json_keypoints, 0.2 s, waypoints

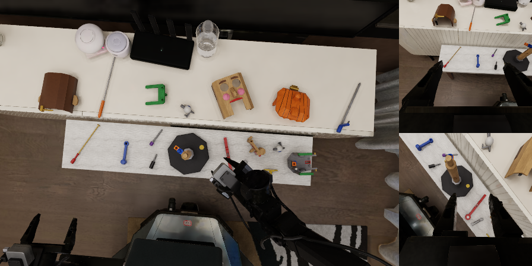R 325 -98 155, 45 56 -70, 79 -61 2, 46. L 158 334 202, 89 2 -45, 4 -100 5, 97. Camera 384 -34 870, 5 1 -100, 8 -100 -1
{"right": {"points": [271.5, -165.0, 238.5, 299.0, -77.4, 154.4, 351.4, -117.8, 155.5]}, "left": {"points": [50.6, 332.0, 256.7, 160.0, 275.5, 205.0, 155.0, 392.5, 199.6]}}

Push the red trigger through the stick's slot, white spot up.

{"right": {"points": [276.7, -143.2, 220.4, 298.5, -55.0, 135.4, 352.5, -92.5, 135.7]}, "left": {"points": [51.6, 331.5, 258.7, 161.1, 275.1, 207.0, 156.1, 392.0, 201.6]}}
